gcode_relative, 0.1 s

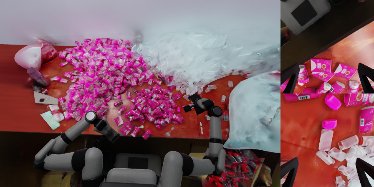R 489 -401 126, 23 5 -97, 86 45 23, 89. L 252 174 130, -2 -2 -100, 57 82 -3, 89. Camera 68 -37 1138, 44 2 -90, 4 -100 -1

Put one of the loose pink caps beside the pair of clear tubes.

T1 G91 G1 X3.2 Y5.2 Z-12.3 A-1.7 B1.7 C-0.3 S89.3
